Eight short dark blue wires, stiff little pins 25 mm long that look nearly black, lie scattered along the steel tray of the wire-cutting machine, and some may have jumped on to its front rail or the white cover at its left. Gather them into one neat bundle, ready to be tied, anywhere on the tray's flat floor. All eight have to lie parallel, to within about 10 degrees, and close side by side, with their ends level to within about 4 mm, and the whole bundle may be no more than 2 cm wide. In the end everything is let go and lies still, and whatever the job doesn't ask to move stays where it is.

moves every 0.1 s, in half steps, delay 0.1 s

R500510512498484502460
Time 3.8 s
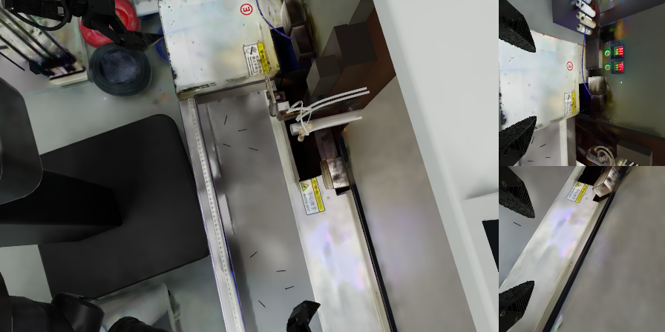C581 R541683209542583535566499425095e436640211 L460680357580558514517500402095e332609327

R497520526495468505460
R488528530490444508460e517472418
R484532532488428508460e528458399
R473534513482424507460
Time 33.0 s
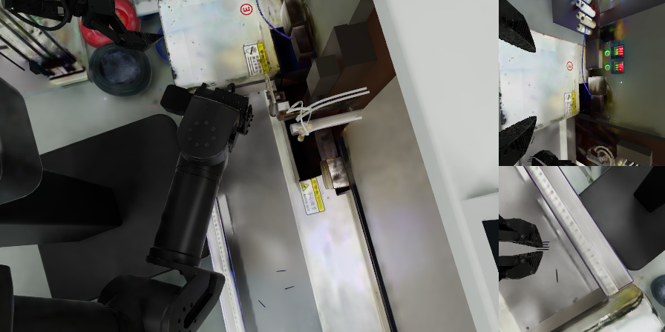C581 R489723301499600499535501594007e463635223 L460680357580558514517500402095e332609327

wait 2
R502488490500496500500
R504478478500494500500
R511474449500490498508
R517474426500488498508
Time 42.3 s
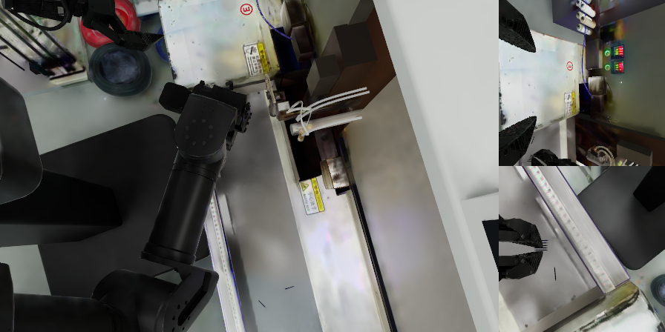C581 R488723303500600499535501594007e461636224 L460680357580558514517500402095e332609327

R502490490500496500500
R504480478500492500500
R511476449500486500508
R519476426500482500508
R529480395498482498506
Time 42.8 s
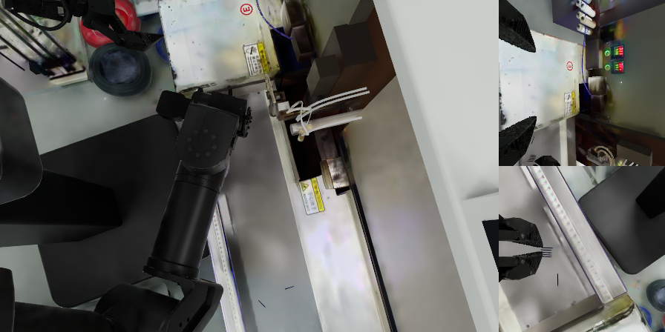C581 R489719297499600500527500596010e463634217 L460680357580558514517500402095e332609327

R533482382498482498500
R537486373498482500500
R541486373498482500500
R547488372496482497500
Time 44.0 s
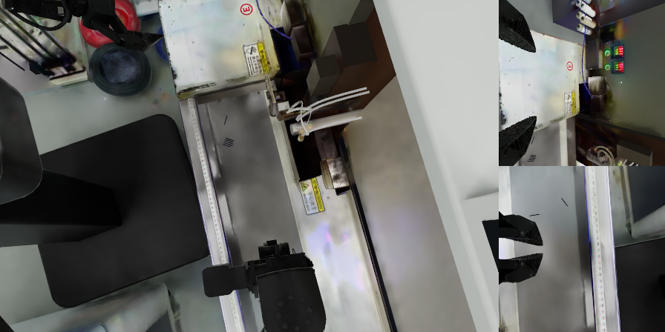C581 R514713230500600500484500599014e473602177 L460680357580558514517500402095e332609327

R548496427498484500500
R531500455500488500500
R524502466498494500500
R509502483e499506504
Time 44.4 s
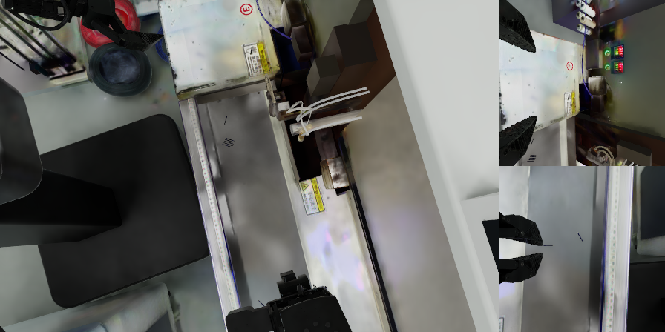C581 R522713217500600499474501596014e475599177 L460680357580558514517500402095e332609327

R503500494
hold
hold
hold
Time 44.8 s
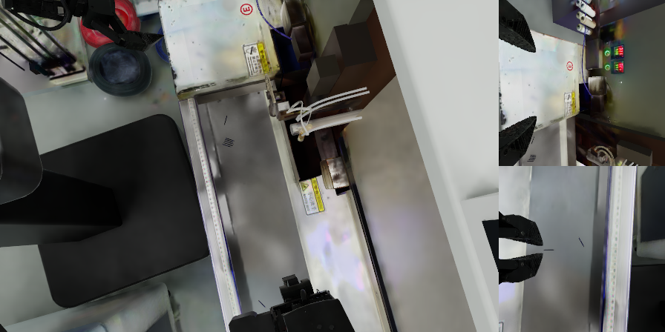C581 R523713215500600499473501596014e475600177 L460680357580558514517500402095e332609327

hold
R500516500
R500530500
R497536504
R497536504
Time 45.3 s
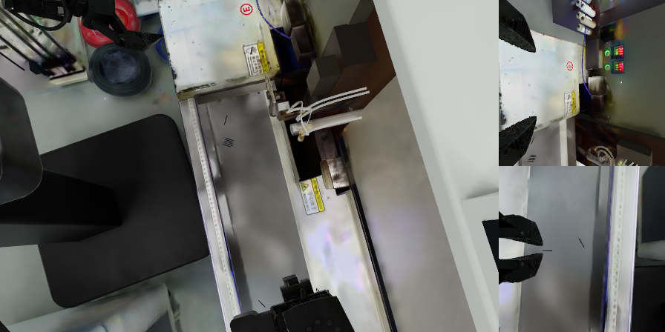C581 R523717215500600499473501596014e475601179 L460680357580558514517500402095e332609327

R497530504
R497524504
R500518502
R500516502
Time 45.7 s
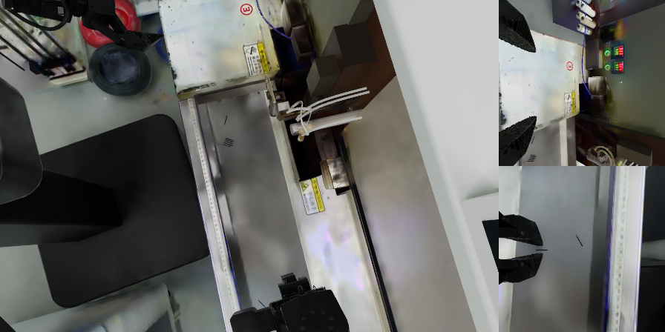C581 R523722215500600499473501596014e476604181 L460680357580558514517500402095e332609327

R502510502
R502506502
R502504500
hold
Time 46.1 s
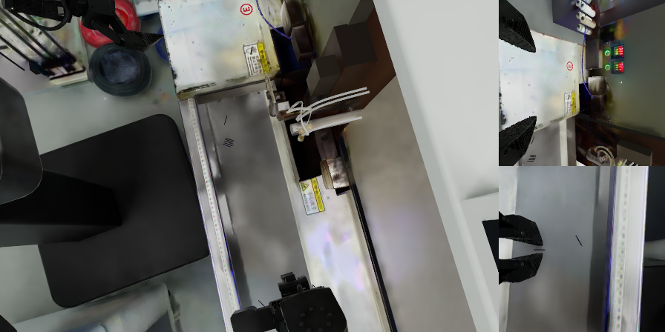C581 R523724215500600499473501596014e476605182 L460680357580558514517500402095e332609327

hold
hold
R500502502500500500485
R500502502500500500485
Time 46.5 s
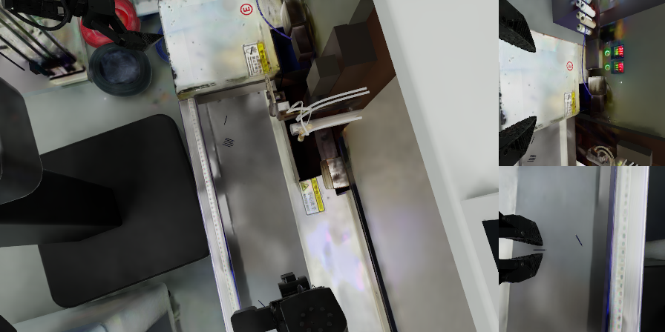C581 R523724216500600499473501596012e476605182 L460680357580558514517500402095e332609327

R498504500500500500490
R496500499
R496500497
R496500497
R496486499
R496472501
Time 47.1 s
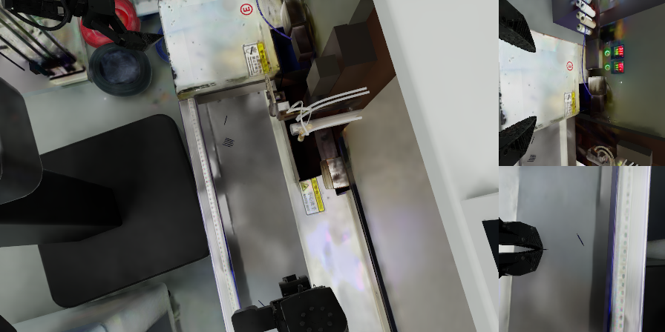C581 R523724216500600499473501596000e476605182 L460680357580558514517500402095e332609327

R497468506
R498470510
R497482506
R500492500
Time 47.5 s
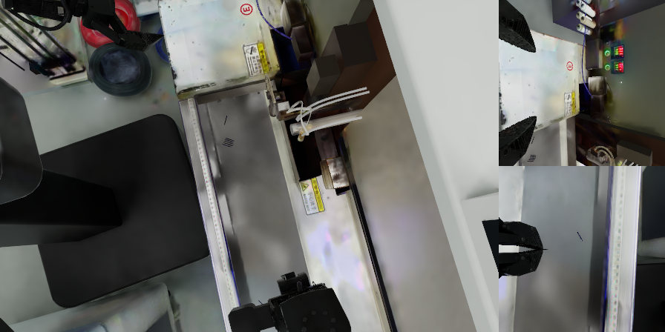C581 R522719218500600499473501596000e476603180 L460680357580558514517500402095e332609327

R501496496
hold
hold
hold
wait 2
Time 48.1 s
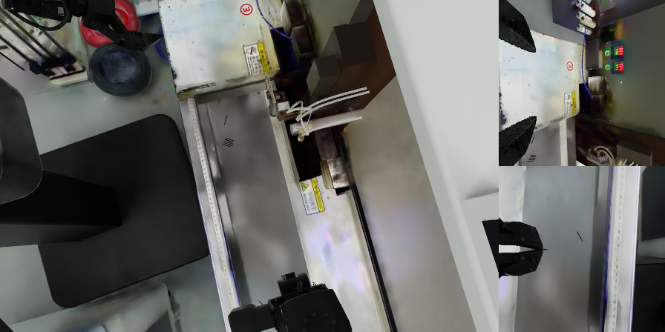C581 R522718217500600499473501596000e475603180 L460680357580558514517500402095e332609327

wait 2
R492496513500504500500
R483492525500508500500
R469494547500514500500
R460496562500518500500
R443500589502518500500
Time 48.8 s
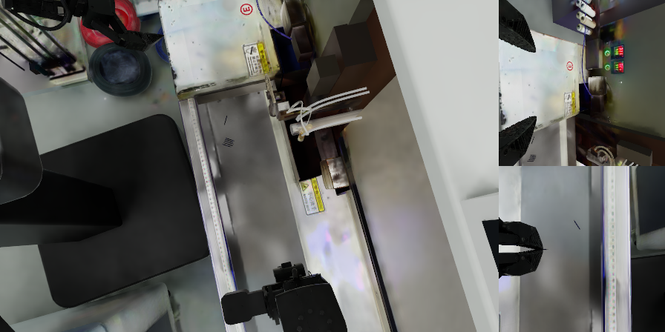C581 R519716224500600498481502598000e474604179 L460680357580558514517500402095e332609327

R434500608502518500500
R430502619504518503500
R433504622504518503500
R439506625504520503500
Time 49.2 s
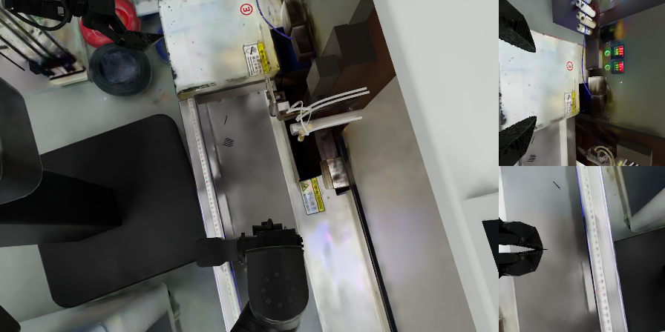C581 R508716243501600498496502600000e469612182 L460680357580558514517500402095e332609327

R440506629504520503500
R444508630504518503500e468576576
R448508633504518501500e466574587
R451510635504520503500
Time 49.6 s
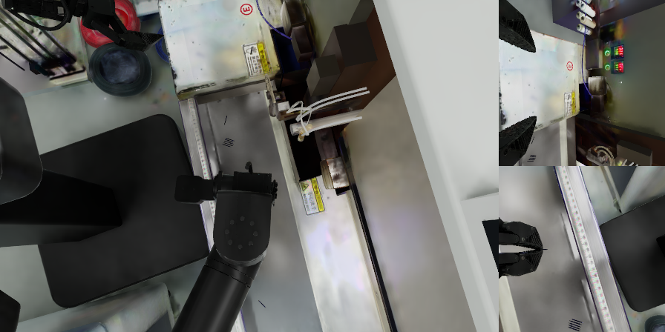C581 R499717267501600498510502599000e465624195 L460680357580558514517500402095e332609327

R453510636504520503500
R465512628504520501500
R469514618504518503500
R478514588502516502500
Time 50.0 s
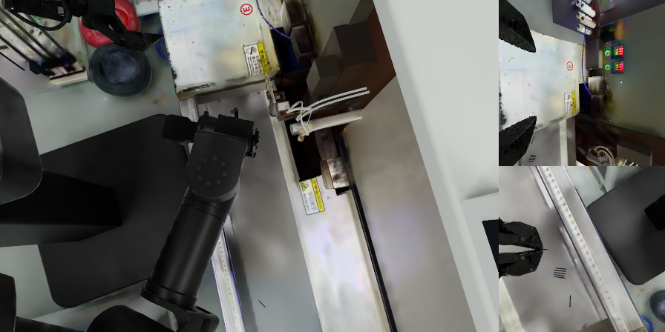C581 R492719291500600499525501597000e460635213 L460680357580558514517500402095e332609327

R484510566502514500500
R491510539500510500500
R491510527
R497510516e514496511
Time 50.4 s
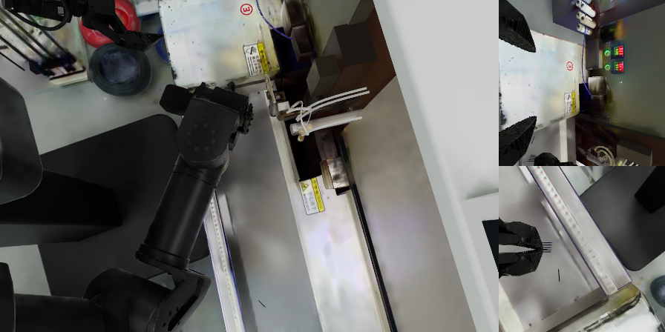C581 R489722302500600499534501594000e458637224 L460680357580558514517500402095e332609327

R498508510e517494505
R504504503
hold
hold
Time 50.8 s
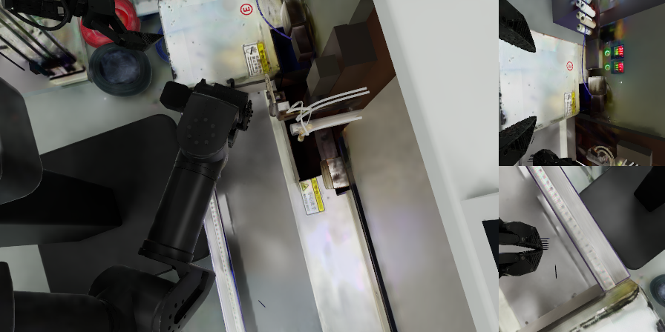C581 R489723303500600499534501594000e459637225 L460680357580558514517500402095e332609327

hold
R500502500500502500514
R500500500500502500508
R500500502500500500506
hold
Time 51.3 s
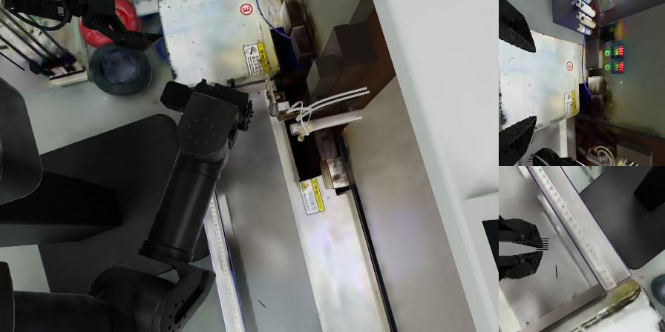C581 R489723303500600499534501594007e459637225 L460680357580558514517500402095e332609327

hold
hold
R502490490500504500500
R504480478500506500500
R510478447500510500508
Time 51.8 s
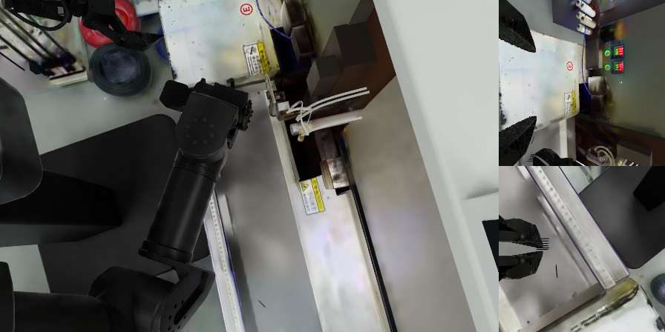C581 R489721303500600499535501594007e459637224 L460680357580558514517500402095e332609327

R514480423500514500508
R519482392498514500506
R523482374498514500500
R527486363498514500500
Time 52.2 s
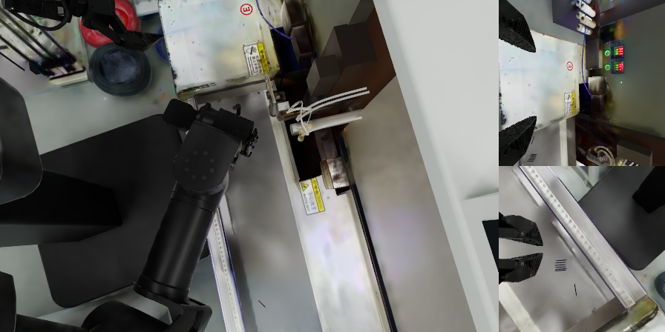C581 R492717287500600500543500590014e457635210 L460680357580558514517500402095e332609327

R525490362498514500500
R523492360496514499500
R523492360498514500500
R525492360498514500500
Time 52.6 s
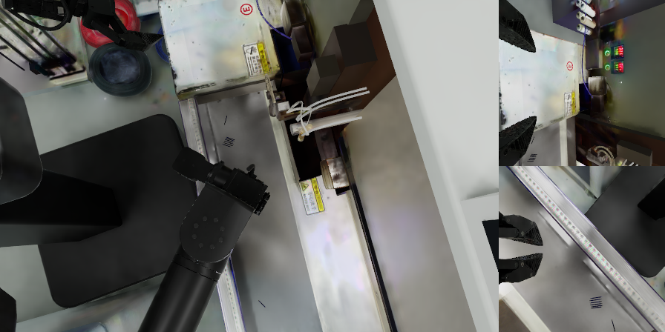C581 R497714262499600501551500586014e455626190 L460680357580558514517500402095e332609327

R526494358496514499500
R523496360496514499500
R521496360496512501500
R521496360496512501500
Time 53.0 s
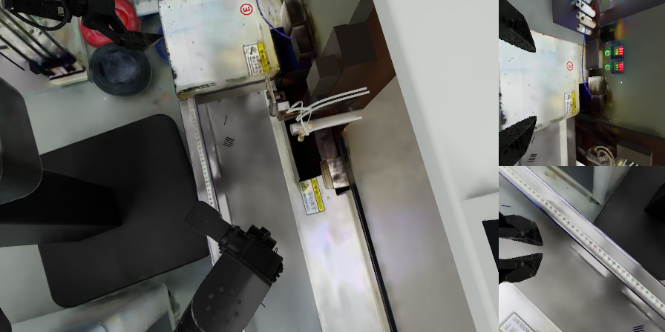C581 R502713237499600502560499580014e453612174 L460680357580558514517500402095e332609327

R524498356494514499500
R518502379494514499500
R511504406496512501500
R505504440498508502500
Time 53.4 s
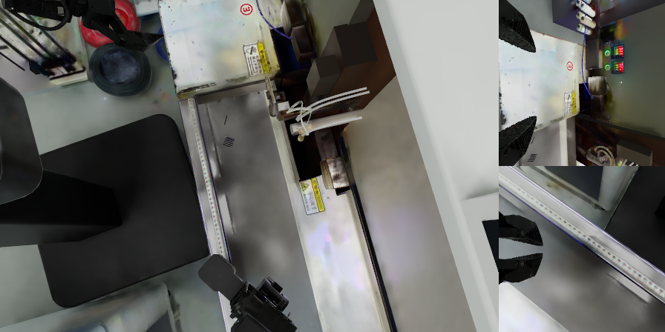C581 R506713213500600501568500574014e454598165 L460680357580558514517500402095e332609327

R506504454496506499500
R502504478
R502500490
R503498496
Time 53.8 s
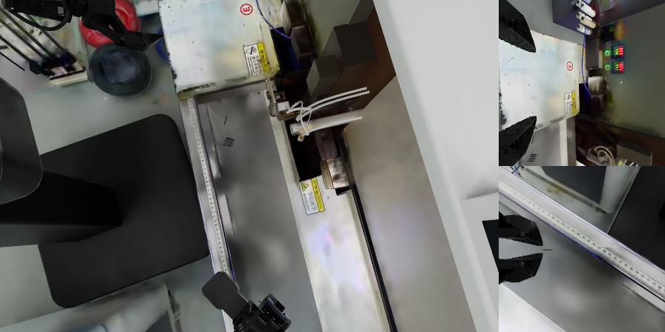C581 R506714206500600500570501571014e454594163 L460680357580558514517500402095e332609327

R503498496
hold
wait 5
R500514500
R500526500
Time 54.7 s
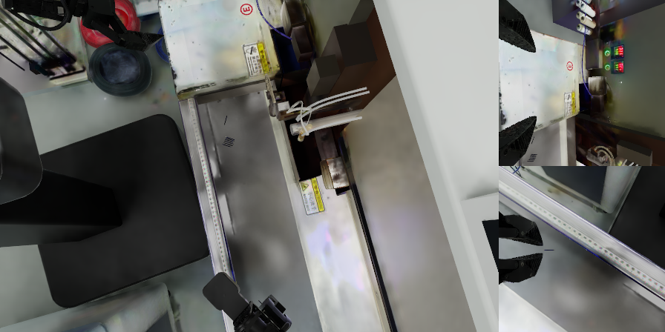C581 R507714205500600499570501571014e454595163 L460680357580558514517500402095e332609327

R497534504
R499534506
R499530506
R497526506
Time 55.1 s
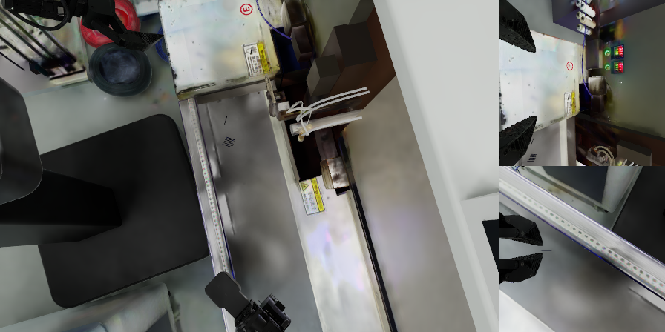C581 R507720205500600499570501571014e453600165 L460680357580558514517500402095e332609327

R497520504
R497516504
R499512504
R497508504
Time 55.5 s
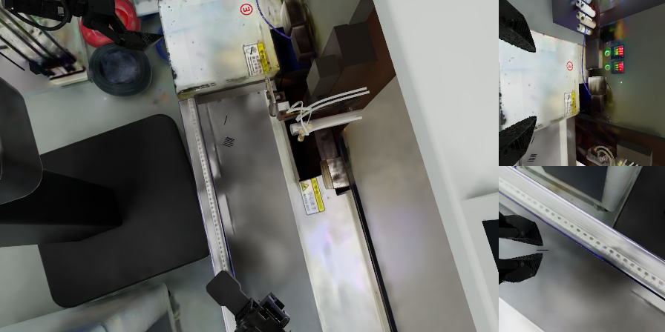C581 R507723205500600499570501571014e453602167 L460680357580558514517500402095e332609327

R497506504
R498506502
R497504504
R497502504
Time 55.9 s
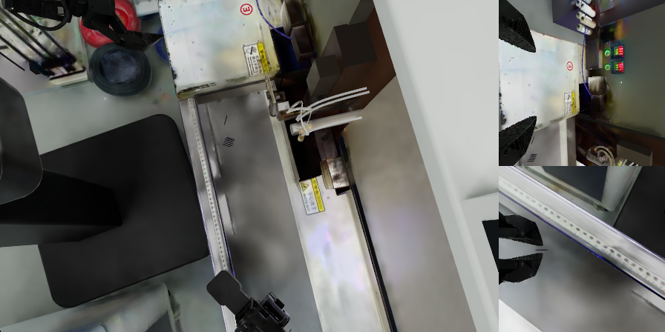C581 R507724205500600499570501571014e453603167 L460680357580558514517500402095e332609327

R497502504502500502486
R497502504502500502486
R498502500500500500491
R496502501
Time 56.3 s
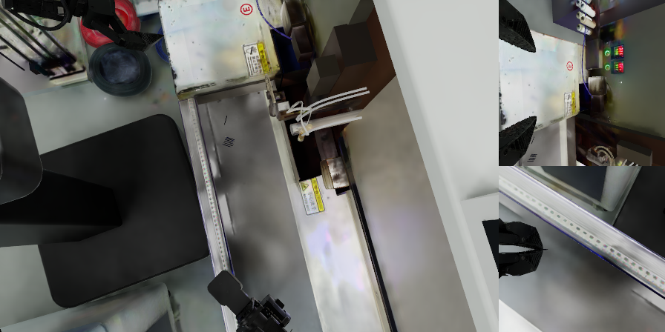C581 R507724206500600499570501571000e453603167 L460680357580558514517500402095e332609327

R496502501
R496502501
R495488503
R497474506
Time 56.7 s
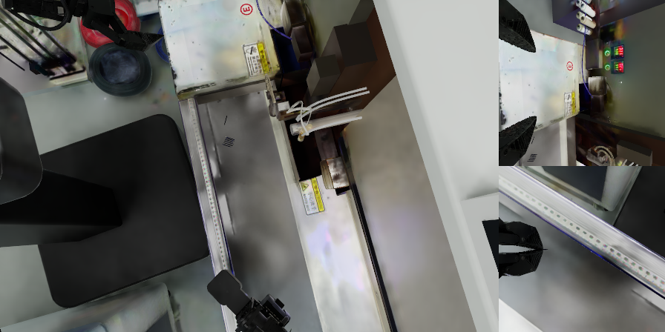C581 R507724206500600500570501571000e453603167 L460680357580558514517500402095e332609327

R503468505
R505472507
R501484504
R504492501
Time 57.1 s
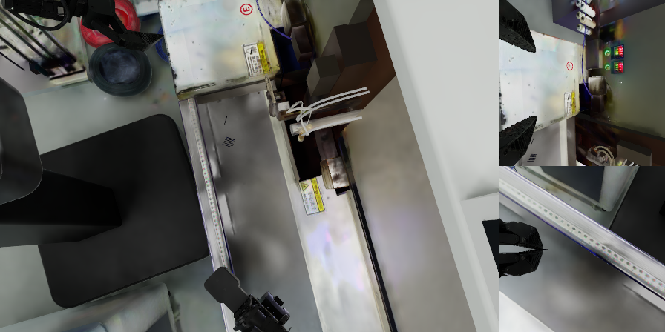C581 R506719208499600500570500571000e453600166 L460680357580558514517500402095e332609327

R503496496
R505496497
R505498497
R505498497
R504498499
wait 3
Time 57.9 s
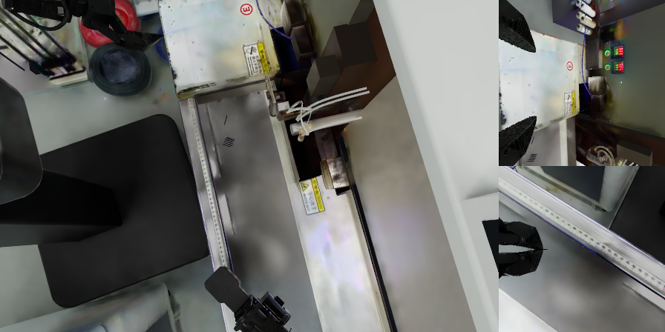C581 R507719208500600500570501571000e453600166 L460680357580558514517500402095e332609327

hold
R498496514500498500500
R495492530500494500500
R489492561502490500500
R482494580502488500500
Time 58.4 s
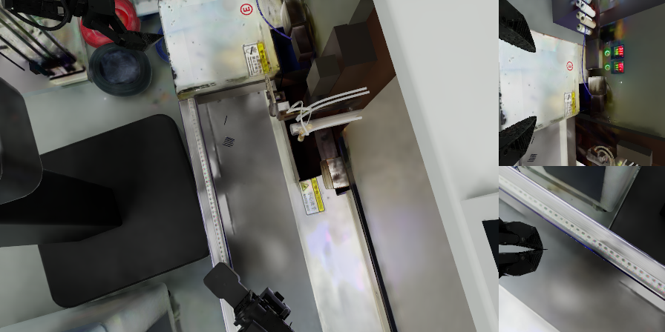C581 R506717211500600499568501573000e453602167 L460680357580558514517500402095e332609327

R477496614502486500500
R476498634502486500500
R474498654506486501500
R475498652506486499500
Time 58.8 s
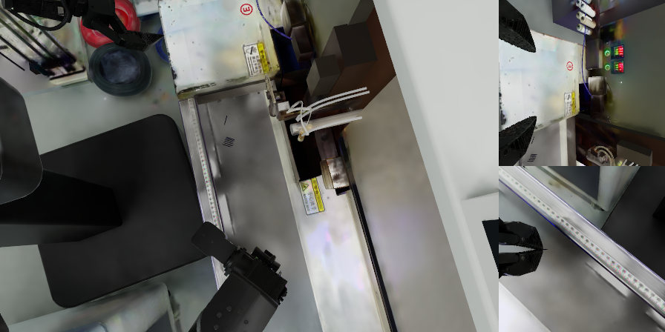C581 R502717231499600497561503579000e453612174 L460680357580558514517500402095e332609327

R477500652504486499500
R473502652504486501500
R475504652504486501500
R475504648504484501500
